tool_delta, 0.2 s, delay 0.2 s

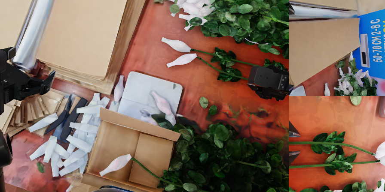R 337 968 249, -33 88 33, 26 -25 93, 24. L -257 757 245, 42 57 71, 86 1 -51, 107. Camera 1002, 0 98 20, 100 0 0

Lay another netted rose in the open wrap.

R500500509500500500480
